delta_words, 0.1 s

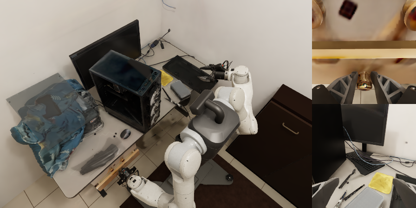R 304 935 872, -93 23 29, 30 0 95, 82. L -232 1351 343, -54 64 55, 71 0 70, 20. Camera 1194, 1 83 56, 100 -1 0

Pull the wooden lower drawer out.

L right 22 down 14 near 23 tipnear 2 tipright 2 close 11
